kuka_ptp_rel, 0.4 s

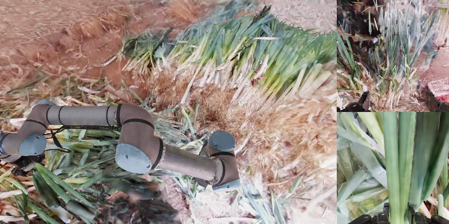R joints 118 -34 36 -96 -92 33, 703 60 540, 6 -1 -100, 7 100 -1, 31. L joints 71 -127 111 -104 -81 -15, 376 503 854, 52 -2 -85, 3 100 0, 88. Camera 24 8 1361, 30 -52 -80, -87 -50 0

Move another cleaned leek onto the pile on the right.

R: PTP_REL {A1 -0.30, A2 -0.70, A3 1.20, A4 -0.53, A5 0.02, A6 -0.39}
R: GRIP(0.4)
L: GRIP(87.6)
